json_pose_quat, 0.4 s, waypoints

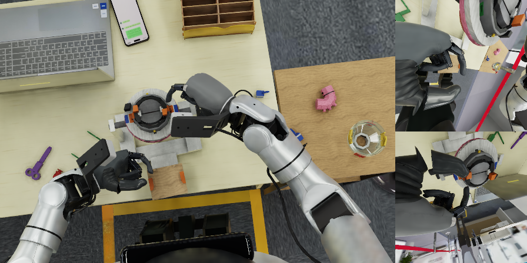R 403 -16 251, -1 80 -60, 99 8 10, 27, tips 68 94 117, 66 121 142, 46 91 76, 21 106 83, 1 113 79. L 265 57 199, -51 -86 7, -72 47 50, 23, tips 59 -110 98, 56 -133 123, 32 -104 59, 13 -114 66, -8 -116 61. Camera 140 -43 1233, 20 -2 -98, -12 -99 0
{"right": {"position": [0.403, -0.016, 0.251], "rotation": [0.298, -0.590, -0.672, -0.333], "gripper": 0.027, "thumb": [0.068, 0.094, 0.117], "index": [0.066, 0.121, 0.142], "middle": [0.046, 0.091, 0.076], "ring": [0.021, 0.106, 0.083], "little": [0.001, 0.113, 0.079]}, "left": {"position": [0.265, 0.057, 0.199], "rotation": [0.709, 0.480, -0.482, 0.185], "gripper": 0.023, "thumb": [0.059, -0.110, 0.098], "index": [0.056, -0.133, 0.123], "middle": [0.032, -0.104, 0.059], "ring": [0.013, -0.114, 0.066], "little": [-0.008, -0.116, 0.061]}}

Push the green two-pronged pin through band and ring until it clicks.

{"right": {"position": [0.403, -0.016, 0.252], "rotation": [0.299, -0.590, -0.672, -0.333], "gripper": 0.030, "thumb": [0.067, 0.095, 0.117], "index": [0.065, 0.120, 0.142]}, "left": {"position": [0.254, 0.080, 0.166], "rotation": [0.553, 0.544, -0.627, 0.073], "gripper": 0.034, "thumb": [0.059, -0.108, 0.101], "index": [0.056, -0.136, 0.124]}}
